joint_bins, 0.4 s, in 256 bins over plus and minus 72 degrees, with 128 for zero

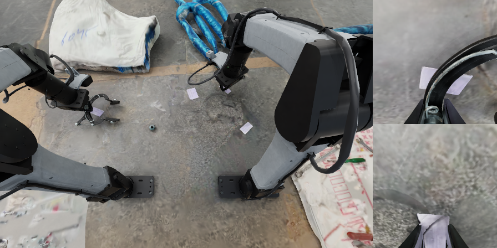R joints 9 115 87 -64 0 -27, 363 -152 51, -3 0 -100, 59 -81 -2, 22. L joints 30 104 72 -59 1 36, 277 370 43, -1 -3 -100, -10 -99 3, 16. Camera 57 -4 546, 30 0 -95, 0 -100 0

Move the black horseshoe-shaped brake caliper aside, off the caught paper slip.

153 137 136 128 129 165 0 131 103 102 131 128 129 0
